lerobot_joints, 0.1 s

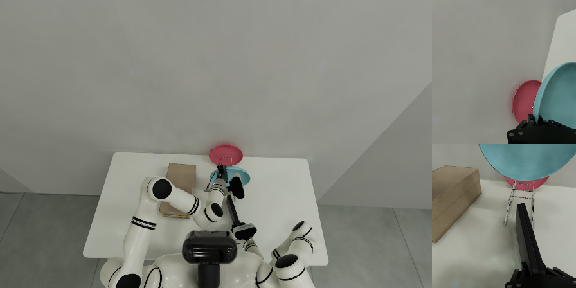R joints 35 96 -17 111 -32 -86 -58, 284 -142 63, 73 18 -66, 24 -97 0, 20. L joints -117 -91 -9 -97 -42 71 122, 460 -74 320, 83 -21 -51, -55 -27 -79, 4. Camera -83 -3 1300, 57 -3 -82, -2 -100 2
{"right_j1.pos": 35.0, "right_j2.pos": 96.1, "right_j3.pos": -17.1, "right_j4.pos": 111.5, "right_j5.pos": -32.0, "right_j6.pos": -86.1, "right_j7.pos": -58.1, "right_grip.pos": 29, "left_j1.pos": -116.8, "left_j2.pos": -90.9, "left_j3.pos": -9.3, "left_j4.pos": -97.0, "left_j5.pos": -42.1, "left_j6.pos": 71.1, "left_j7.pos": 121.5, "left_grip.pos": 6}

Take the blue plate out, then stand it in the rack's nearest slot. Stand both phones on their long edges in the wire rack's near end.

{"right_j1.pos": 39.6, "right_j2.pos": 96.7, "right_j3.pos": -10.5, "right_j4.pos": 108.1, "right_j5.pos": -24.0, "right_j6.pos": -82.7, "right_j7.pos": -58.8, "right_grip.pos": 0, "left_j1.pos": -116.8, "left_j2.pos": -90.9, "left_j3.pos": -9.3, "left_j4.pos": -97.0, "left_j5.pos": -42.1, "left_j6.pos": 71.1, "left_j7.pos": 121.5, "left_grip.pos": 0}
